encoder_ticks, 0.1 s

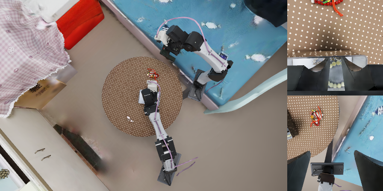R joints -11 85 110 -86 -6 -10, 279 -354 307, 48 2 -88, 1 -100 -1, 87. L joints -51 122 87 -16 22 13, 283 -127 49, 8 -70 -71, -96 -25 14, 22. Camera 272 69 1405, 5 -11 -99, -93 -36 -1
1922,3020,3300,1067,1979,1936,87,1468,3439,3040,1871,2300,2199,22

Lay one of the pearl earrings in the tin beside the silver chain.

1922,3020,3300,1067,1979,1936,87,1463,3454,3012,1905,2295,2193,18
